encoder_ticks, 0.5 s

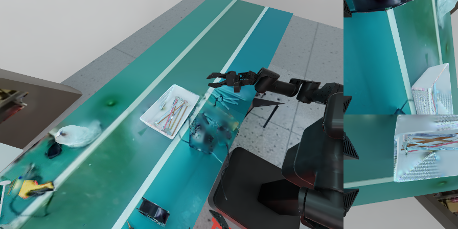R joints 0 -47 6 -120 33 20 38, 581 -281 189, 86 21 -46, 49 -12 86, 46. L joints 34 8 62 -135 7 39 -74, 271 442 146, 77 -32 -56, -37 -93 1, 108. Camera 393 469 947, 29 -43 -86, -83 -55 0
2050,1514,2117,687,2425,2278,2484,46,2437,2144,2748,510,2125,2489,1202,108

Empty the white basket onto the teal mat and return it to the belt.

1873,1512,2305,804,2599,2205,2473,46,2437,2144,2748,510,2125,2489,1202,108
